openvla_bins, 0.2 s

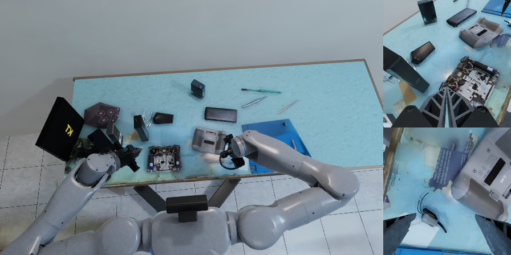R 175 115 1204, -11 21 97, -36 -92 16, 77. L -217 98 1115, 47 -21 86, 66 73 -18, 0. Camera 1219, -1 -38 -93

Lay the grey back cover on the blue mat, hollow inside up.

119 126 128 151 116 144 240 168 115 145 122 132 160 0
